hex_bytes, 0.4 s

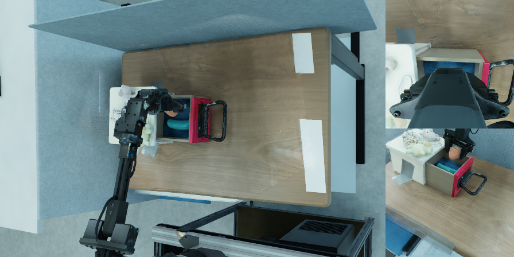R -528 813 50, -13 99 2, 99 13 -4, 41. Camera 913, -50 87 0, 87 50 0

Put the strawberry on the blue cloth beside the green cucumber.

8117FC8C38098037E301D
